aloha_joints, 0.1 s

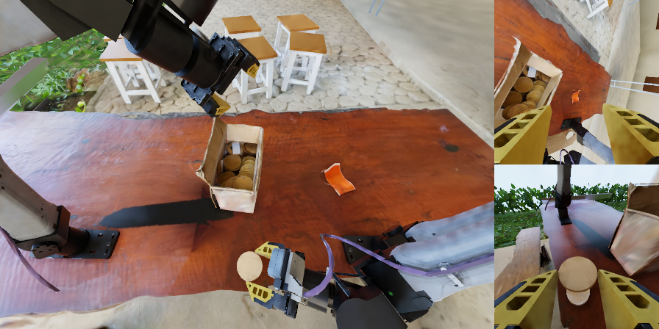R joints 119 83 18 42 44 17, -53 -64 100, 30 91 -29, 95 -31 0, 50. L joints -66 107 120 -61 -17 -93, 234 -18 309, 52 -48 -71, 34 -64 69, 66. Camera -84 -42 515, 56 0 -83, 2 -100 1
[-1.156, 1.861, 2.094, -1.061, -0.289, -1.630, 0.71, 2.071, 1.442, 0.306, 0.725, 0.771, 0.300, 0.54]

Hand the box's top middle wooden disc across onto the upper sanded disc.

[-1.155, 1.863, 2.094, -1.030, -0.304, -1.652, 0.71, 2.060, 1.522, 0.280, 0.778, 0.760, 0.311, 0.47]
